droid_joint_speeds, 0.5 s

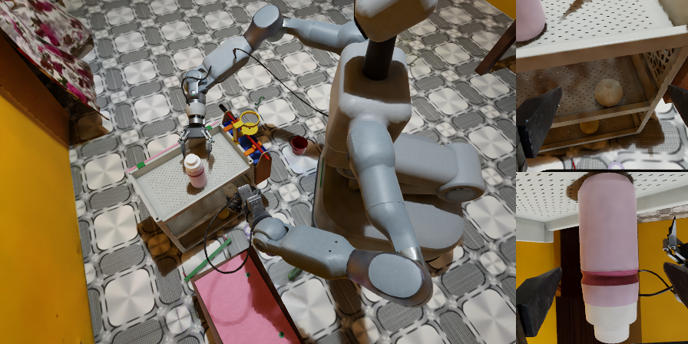R joints 25 75 -83 56 -99 -12 57, 534 179 465, -21 91 -35, -97 -23 -1, 87. L joints -15 13 80 -119 -57 -1 28, 365 250 398, 50 -67 -56, -80 -60 0, 87. Camera 208 707 1366, 9 -49 -87, -98 -18 0

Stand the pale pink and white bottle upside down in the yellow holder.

[-0.04, 0.09, 0.00, -0.05, 0.00, 0.00, -0.04, 0.14, 0.00, 0.00, 0.00, 0.00, 0.00, 0.00, 0.00, 0.13]
